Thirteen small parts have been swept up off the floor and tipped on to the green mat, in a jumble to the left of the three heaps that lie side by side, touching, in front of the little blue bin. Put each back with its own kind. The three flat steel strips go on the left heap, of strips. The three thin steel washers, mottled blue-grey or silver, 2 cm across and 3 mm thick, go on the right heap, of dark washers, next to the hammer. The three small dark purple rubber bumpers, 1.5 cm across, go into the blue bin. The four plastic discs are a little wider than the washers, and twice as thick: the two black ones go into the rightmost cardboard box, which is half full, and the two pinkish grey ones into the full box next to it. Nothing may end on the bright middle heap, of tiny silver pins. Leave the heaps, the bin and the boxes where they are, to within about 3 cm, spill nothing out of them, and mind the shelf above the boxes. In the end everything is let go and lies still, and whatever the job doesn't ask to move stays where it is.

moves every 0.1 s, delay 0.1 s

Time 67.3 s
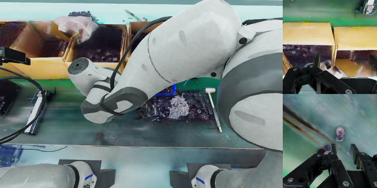C562 R452664314500600500419500441031e543533276 L398582322501589545400501501088e425532175

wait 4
R501511501500507500500
R502521502500515500500
R499525501500510501500
R497520501
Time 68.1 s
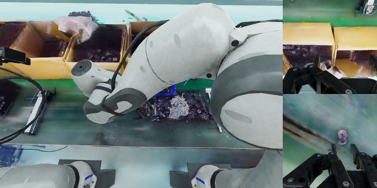C562 R453670314500600499412500452031e542534277 L398582322501589545400501501088e425532175

R498511502
R499510502
R498508500
R498506501
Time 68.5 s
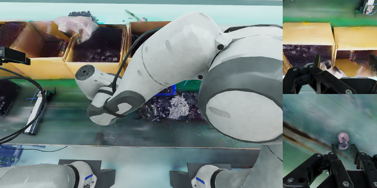C562 R453674315500600499412499452031e540537278 L398582322501589545400501501088e425532175

R498503501501500500470
R499502501501500500470
R499502501501500500472
R499502501500500500481
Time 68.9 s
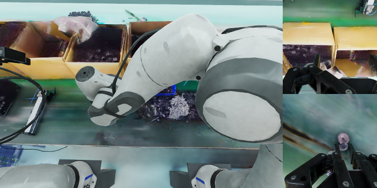C562 R453674315500600500412500452019e540537279 L398582322501589545400501501088e425532175

R499502501500500500482
R499502500500500500482
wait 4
R500484500
R500467500
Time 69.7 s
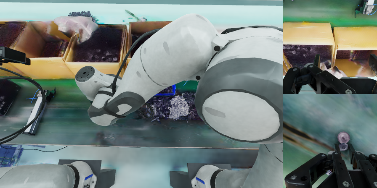C562 R453674315500600500412500452019e541536277 L398582322501589545400501501088e425532175

R501452500
R502452498
R501476497
R501493499
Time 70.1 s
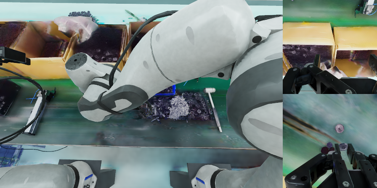C562 R453657315500600500412500452019e544530273 L398582322501589545400501501088e425532175

R501503499
hold
R500497500
R500497500
